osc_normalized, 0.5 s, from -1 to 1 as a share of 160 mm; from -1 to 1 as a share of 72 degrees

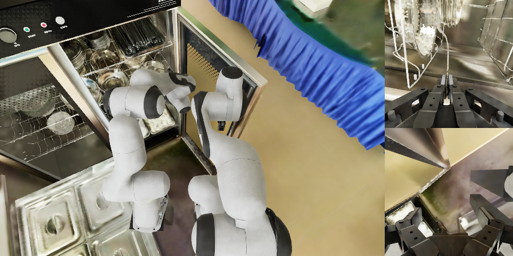R 321 -167 451, 4 -2 -100, -100 1 -4, 85. L 751 121 314, 93 36 -7, 2 15 99, 3. Camera -172 -40 1259, 48 0 -88, 4 -100 2

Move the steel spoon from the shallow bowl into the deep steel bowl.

[0.000, 0.000, 0.000, 0.000, 0.000, 0.000, -1.00, -0.015, -0.011, 0.016, 0.000, 0.001, -0.003, 1.00]
